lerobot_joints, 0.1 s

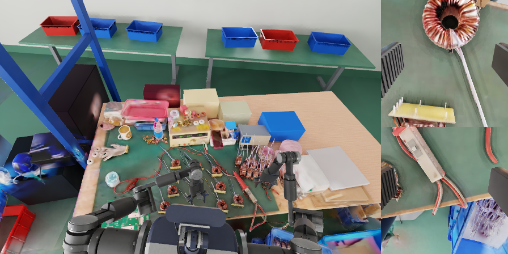R joints -58 62 88 -104 34 134 12, 455 -421 158, -1 -1 -100, -2 -100 1, 75. L joints -125 -108 155 -78 -45 104 78, 337 -28 75, -29 -13 -95, -42 91 1, 73. Camera -114 9 1329, 66 4 -75, 9 -100 3
{"right_j1.pos": -57.6, "right_j2.pos": 62.4, "right_j3.pos": 87.6, "right_j4.pos": -104.0, "right_j5.pos": 34.2, "right_j6.pos": 134.2, "right_j7.pos": 12.4, "right_grip.pos": 100, "left_j1.pos": -125.0, "left_j2.pos": -107.7, "left_j3.pos": 155.0, "left_j4.pos": -77.6, "left_j5.pos": -45.0, "left_j6.pos": 104.1, "left_j7.pos": 78.2, "left_grip.pos": 98}

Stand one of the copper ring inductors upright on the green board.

{"right_j1.pos": -57.5, "right_j2.pos": 62.2, "right_j3.pos": 87.7, "right_j4.pos": -103.8, "right_j5.pos": 34.2, "right_j6.pos": 134.2, "right_j7.pos": 12.3, "right_grip.pos": 100, "left_j1.pos": -123.6, "left_j2.pos": -107.7, "left_j3.pos": 156.1, "left_j4.pos": -78.0, "left_j5.pos": -44.2, "left_j6.pos": 103.4, "left_j7.pos": 77.8, "left_grip.pos": 98}
